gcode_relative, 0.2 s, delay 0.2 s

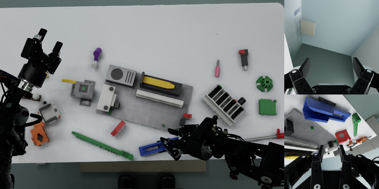R 284 -57 114, 29 67 -68, -70 64 33, 40. L 586 297 240, 91 -41 4, 9 29 95, 88. Camera 186 27 1243, 21 0 -98, -1 -100 0

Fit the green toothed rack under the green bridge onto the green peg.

T1 G91 G1 X-21.2 Y25.5 Z-6.1 A-6.9 B-1.8 C5.8 S38.9
